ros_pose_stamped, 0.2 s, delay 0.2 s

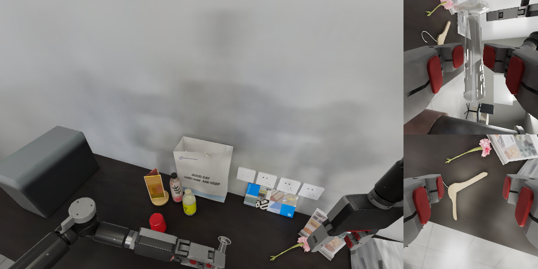R 345 -420 268, 3 0 -100, 2 -100 0, 106. L 293 -58 263, -13 -95 -27, -19 -24 95, 29. Base. Camera 73 0 937, 79 0 -62, 0 -100 0
right_pose: {position: {x: 0.3447, y: -0.4205, z: 0.2682}, orientation: {x: -1.000, y: -0.009, z: -0.016, w: 0.001}}
right_gripper: {position: 0.1060}
left_pose: {position: {x: 0.2933, y: -0.0578, z: 0.2628}, orientation: {x: 0.788, y: -0.116, z: 0.009, w: 0.605}}
left_gripper: {position: 0.0294}
base: {forward: 0.0000, left: 0.0000, turn_left: 0.000}

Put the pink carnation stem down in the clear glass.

right_pose: {position: {x: 0.3444, y: -0.4206, z: 0.2681}, orientation: {x: -1.000, y: -0.009, z: -0.016, w: 0.001}}
left_pose: {position: {x: 0.3499, y: -0.0693, z: 0.2542}, orientation: {x: 0.715, y: 0.230, z: -0.109, w: 0.652}}
left_gripper: {position: 0.0291}
base: {forward: -0.0001, left: -0.0001, turn_left: 0.000}
